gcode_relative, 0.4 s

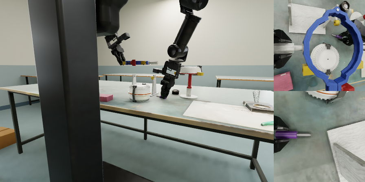R 402 -188 13, 8 24 -97, 96 -28 1, 16. L 350 110 236, 0 -43 -90, -100 2 -1, 21. Camera -479 -451 212, 87 47 -18, 47 -88 0

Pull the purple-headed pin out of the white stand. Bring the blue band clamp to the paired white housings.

T1 G91 G1 X-0.1 Y-0.1 Z-0.1 A0.0 B0.0 C0.0 S0.0
T2 G91 G1 X-40.4 Y-16.2 Z-28.9 A0.0 B0.0 C0.0 S0.0
